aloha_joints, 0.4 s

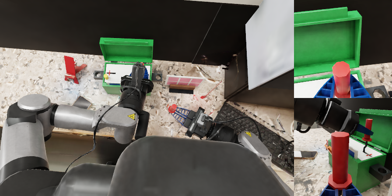R joints 5 -44 30 -95 32 -44 -40, 284 -70 161, 42 90 -7, 91 -42 1, 5. L joints -48 41 -82 -119 -21 85 -4, 438 66 186, 90 -10 -42, -11 -99 0, 19. Camera 125 17 914, 26 2 -97, 8 -100 0
[-0.842, 0.711, -1.427, -2.070, -0.370, 1.475, -0.072, 0.18, 0.093, -0.776, 0.516, -1.655, 0.559, -0.765, -0.693, 0.05]

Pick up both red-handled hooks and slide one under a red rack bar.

[-0.835, 0.709, -1.434, -2.053, -0.382, 1.460, -0.085, 0.00, 0.093, -0.776, 0.516, -1.655, 0.559, -0.765, -0.693, 0.00]
